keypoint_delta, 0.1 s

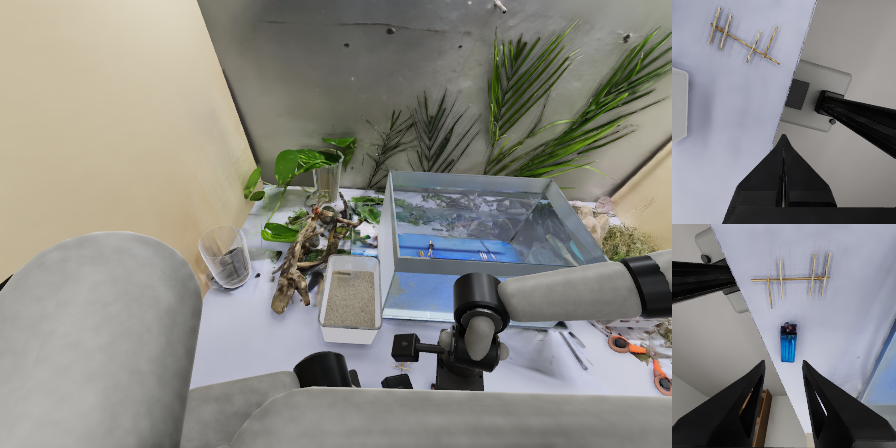R 217 590 174, 11 99 -11, 29 8 96, 45. L 38 616 125, 20 98 6, 24 1 -97, 0. Base. Camera 663, 1 72 70, 100 -1 0

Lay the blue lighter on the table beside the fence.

R509476495499500498501500507 L500500500500500500500500500 B500500500
